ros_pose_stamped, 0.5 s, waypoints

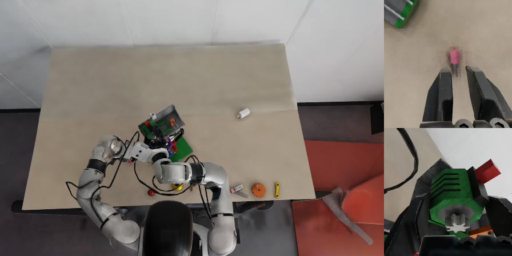R 342 104 267, 87 37 -32, 48 -52 71, 52. L 308 231 48, -4 -18 -98, -96 26 0, 15. Camera 26 -43 1092, 38 1 -92, 4 -100 1
right_pose: {position: {x: 0.3423, y: 0.1042, z: 0.2674}, orientation: {x: 0.659, y: 0.474, z: 0.570, w: 0.129}}
right_gripper: {position: 0.0525}
left_pose: {position: {x: 0.3082, y: 0.2315, z: 0.0478}, orientation: {x: 0.604, y: -0.792, z: 0.058, w: 0.072}}
left_gripper: {position: 0.0152}

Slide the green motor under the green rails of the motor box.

right_pose: {position: {x: 0.3445, y: 0.1040, z: 0.2740}, orientation: {x: 0.657, y: 0.465, z: 0.579, w: 0.129}}
right_gripper: {position: 0.0120}
left_pose: {position: {x: 0.3081, y: 0.2315, z: 0.0477}, orientation: {x: 0.604, y: -0.792, z: 0.057, w: 0.072}}
left_gripper: {position: 0.0160}
